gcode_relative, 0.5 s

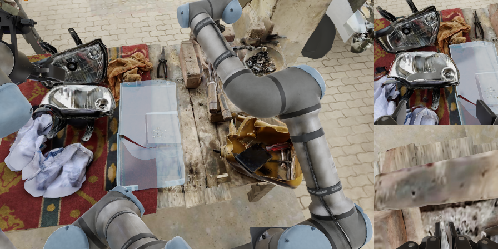R 878 -108 116, 9 0 -100, 1 -100 0, 13. L 377 363 429, 49 0 -87, -2 -100 -1, 88. Camera -38 17 923, 50 -2 -87, -1 -100 2

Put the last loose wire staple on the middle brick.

T1 G91 G1 X-6.0 Y-0.2 Z22.6 A0.2 B-1.5 C0.0 S12.5
T2 G91 G1 X0.0 Y0.0 Z0.0 A0.0 B0.0 C0.0 S87.6
